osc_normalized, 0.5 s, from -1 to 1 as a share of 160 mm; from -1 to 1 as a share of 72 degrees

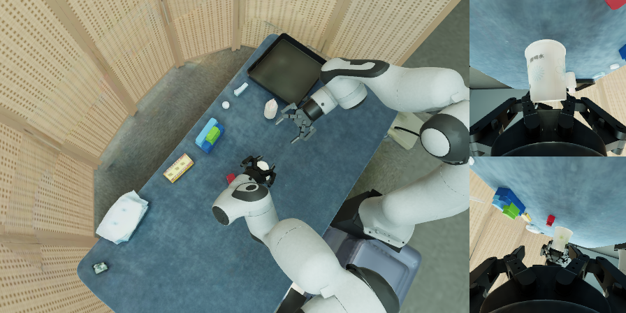R 482 -267 179, 32 87 -39, -92 20 -33, 85. L 477 -134 153, -3 -82 -57, 100 -5 1, 46. Camera 398 184 1262, 16 -24 -96, -82 -57 0

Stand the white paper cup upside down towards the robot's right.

[0.000, 0.000, 0.000, 0.000, 0.000, 0.000, -1.00, -0.175, -0.127, -0.353, 0.003, 0.003, -0.021, -0.08]
